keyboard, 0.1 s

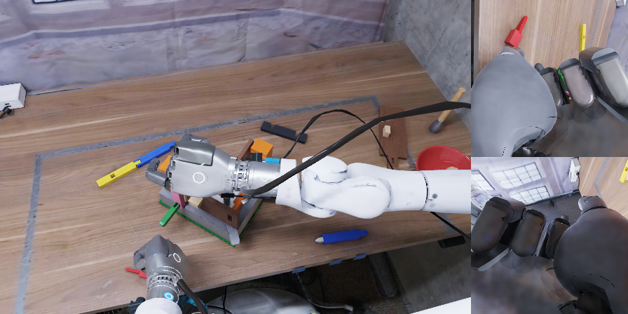R -130 589 386, -56 48 68, 77 60 21, 26, tips -31 -140 247, -30 -176 249, -8 -135 151, 11 -139 143, 32 -146 135. L -173 800 254, -55 81 18, 21 -8 98, 26, tips -21 150 239, -20 183 240, 0 141 147, 18 144 139, 35 150 128. Camera 883, 0 83 56, 100 0 0

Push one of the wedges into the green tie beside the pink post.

R> x1 L> a5 f13 w1 x1
